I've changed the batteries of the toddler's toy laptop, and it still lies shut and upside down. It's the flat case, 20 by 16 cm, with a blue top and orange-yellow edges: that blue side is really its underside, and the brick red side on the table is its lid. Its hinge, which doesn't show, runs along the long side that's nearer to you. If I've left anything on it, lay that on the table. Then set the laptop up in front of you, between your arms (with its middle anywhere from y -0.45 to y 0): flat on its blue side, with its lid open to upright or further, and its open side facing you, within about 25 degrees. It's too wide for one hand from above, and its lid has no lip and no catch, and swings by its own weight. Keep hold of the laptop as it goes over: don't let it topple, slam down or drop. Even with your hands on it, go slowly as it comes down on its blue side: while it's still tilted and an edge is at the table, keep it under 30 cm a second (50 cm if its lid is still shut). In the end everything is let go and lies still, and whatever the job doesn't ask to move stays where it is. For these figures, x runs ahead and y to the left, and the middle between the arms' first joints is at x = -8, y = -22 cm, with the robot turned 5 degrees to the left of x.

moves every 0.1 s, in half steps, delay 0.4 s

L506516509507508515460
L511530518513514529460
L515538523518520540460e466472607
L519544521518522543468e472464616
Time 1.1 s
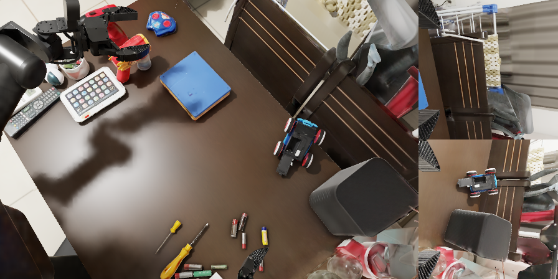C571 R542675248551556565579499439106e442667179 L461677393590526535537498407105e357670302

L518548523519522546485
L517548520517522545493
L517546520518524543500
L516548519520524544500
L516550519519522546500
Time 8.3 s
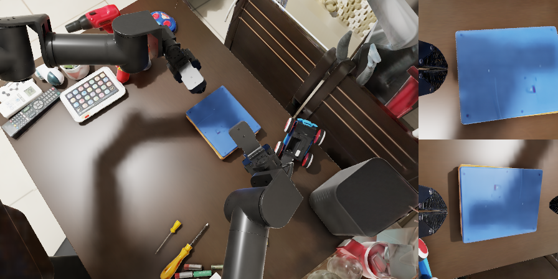C571 R530722323493585552581474553000e501652213 L493729376534594496419527447000e392648354

L504496505494500495500
L504496501
L504498498
L504498498
L504498498
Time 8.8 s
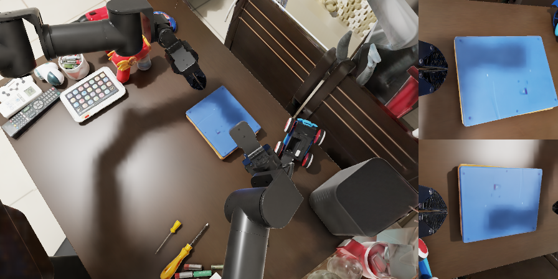C571 R530722323493585552581474553000e501652213 L494728378541589482419526447000e392646355

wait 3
R513518519500498497500
R529536538499496492500
R522530531499496492500
R520532530499496492500 L517520515500494500500
R524544538497494490500 L533540526500488500500
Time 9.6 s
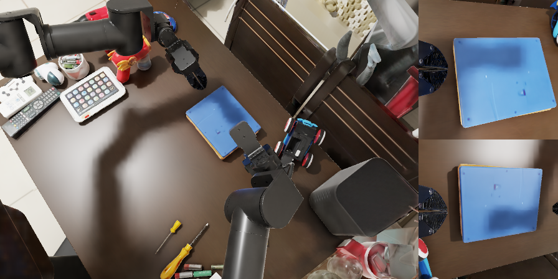C571 R530722324493585552581474553000e501652214 L494728377542589481420526447000e393646355

R516538532498494493500 L526536522499490502500
R508532523498496493500 L516536509500492503500
R505536516498498493500 L515542503502492501500
R491526519 L513532489
R489512515 L507516488
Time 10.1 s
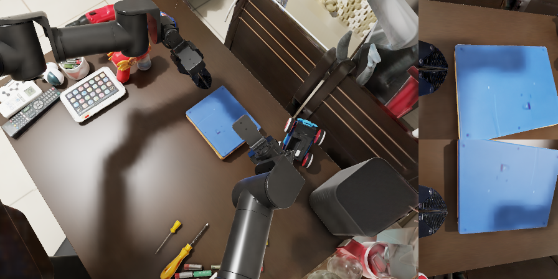C571 R536731333497586551576469557000e500651226 L499732380543588482423527442000e399646353

R483500520503498500500 L511500485
R478496523503496500500 L517498477498502499500
R475494521503496502500 L516498475497504498500
R469490525505494504500 L517496470495506496500
R471478523505494504500e510492497 L517482470496506495500
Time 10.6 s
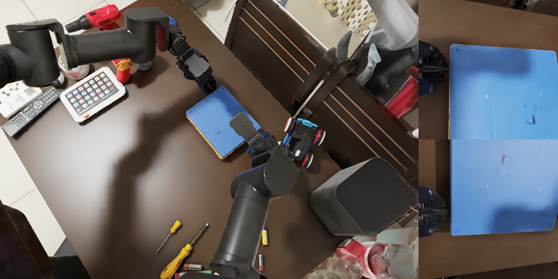C571 R536737337499586550574467558000e498650234 L502738380544589485425527439000e407646349

R472466522505496504500e513492489 L517470470498506496500
R471440516504496501500 L514448468496508495500
R465426511506496502500 L510434465496508495500
R453416500509498504500 L502424460495510494500
R448414489509500504500 L497422450494514495500
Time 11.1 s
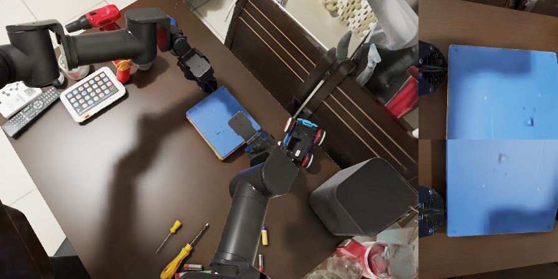C571 R536736337500587550575467558000e498649233 L503737379544589485425526439000e405647350

R454442501509498504500 L501452458494512495500
R467472515508494503500 L508482471496506495500
R473486520505494504500 L510498473497504498500
R474486518505494504500 L510498473497506498500
R476486519505494504500 L510498473497506498500
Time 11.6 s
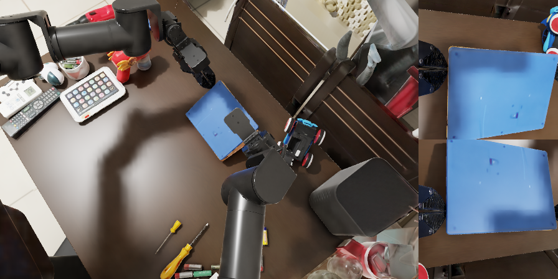C571 R532722332501586551576466555000e502650222 L501722376544588481423527442000e396647354

R475486521503494502500 L510498473497506498500
R475488521503494502500 L510496473497504498500
R475488521506496502500 L510496473
R475488521506496502500 L509498474497506498500
R475486521505494504500 L509498474497506498500
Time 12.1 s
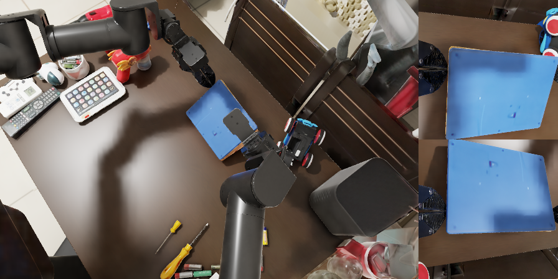C571 R531721332500586552576466555000e503650220 L501721375545587481423527443000e395646354

R475486521503494502500 L511498475497506498500
R475486521503494502500 L511496475
R475486521506494502500 L511496475
R459464505510498500500 L497474460496508495500
R442442488514500498500 L483452448497512490500
